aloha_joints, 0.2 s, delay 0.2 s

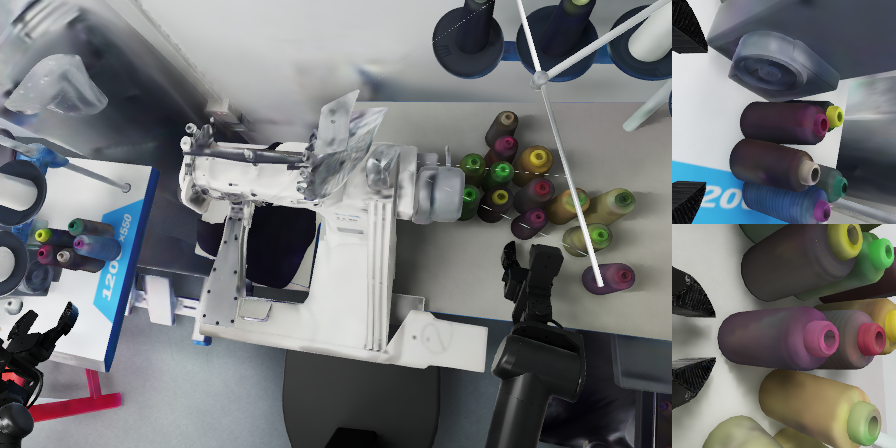R joints 8 -14 -19 -105 -13 53 7, 443 -438 26, 67 -12 -73, -17 -99 0, 36. L joints 40 44 34 -74 48 7 -24, 267 715 72, 78 18 -60, 23 -97 0, 105. Camera 296 -195 1051, 19 18 -97, 5 -98 -17
[0.705, 0.768, 0.598, -1.286, 0.830, 0.114, -0.422, 1.00, 0.143, -0.246, -0.331, -1.837, -0.229, 0.926, 0.113, 0.34]

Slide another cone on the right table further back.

[0.705, 0.768, 0.598, -1.286, 0.830, 0.115, -0.422, 1.00, 0.015, -0.325, -0.275, -1.686, -0.258, 0.911, 0.127, 0.33]
